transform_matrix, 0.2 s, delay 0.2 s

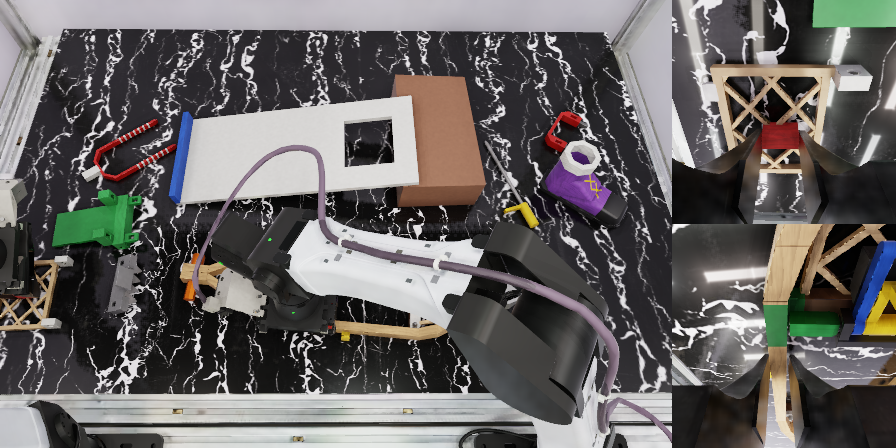R 182 -5 19, -2 0 -100, 100 -9 -2, 13. L 234 439 24, 27 1 -96, 6 -100 0, 28. Camera -10 -11 724, 45 -1 -89, 0 -100 1
right matrix: 0.086 0.996 -0.024 0.182 0.996 -0.086 -0.004 -0.005 -0.006 -0.024 -1.000 0.019; gripper: 0.013
left matrix: 0.962 0.062 0.265 0.234 0.061 -0.998 0.013 0.439 0.265 0.003 -0.964 0.024; gripper: 0.028

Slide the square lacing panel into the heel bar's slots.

right matrix: 0.012 1.000 -0.007 0.222 1.000 -0.012 0.005 -0.006 0.005 -0.008 -1.000 0.020; gripper: 0.000
left matrix: 0.963 0.062 0.264 0.233 0.061 -0.998 0.012 0.439 0.264 0.004 -0.964 0.024; gripper: 0.015
